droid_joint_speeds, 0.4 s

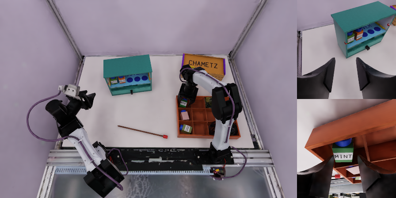R joints 18 115 86 -61 0 40, 321 -170 52, -1 0 -100, -36 -93 0, 52. L joints 42 42 33 -2 61 10, 267 350 258, 94 -33 -9, -33 -95 0, 45. Camera -159 29 954, 49 3 -87, 1 -100 -2

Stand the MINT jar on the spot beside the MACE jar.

[0.00, 0.01, -0.01, 0.02, 0.00, 0.00, 0.41, 0.00, 0.00, 0.00, 0.00, 0.00, 0.00, 0.50]
